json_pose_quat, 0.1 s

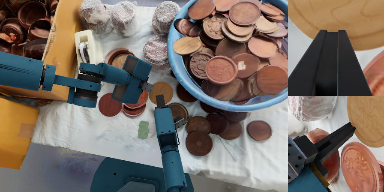R 383 -94 96, 81 24 -54, -52 -16 -84, 72. L 472 -36 20, 16 -37 -92, -91 31 -28, 0. Camera 260 -132 768, 22 14 -96, 12 -99 -12
{"right": {"position": [0.383, -0.094, 0.096], "rotation": [0.383, -0.703, 0.525, -0.289], "gripper": 0.072}, "left": {"position": [0.472, -0.036, 0.020], "rotation": [0.041, 0.551, -0.809, 0.202], "gripper": 0.000}}

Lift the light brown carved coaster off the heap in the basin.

{"left": {"position": [0.471, -0.031, 0.016], "rotation": [0.062, 0.551, -0.805, 0.212]}}
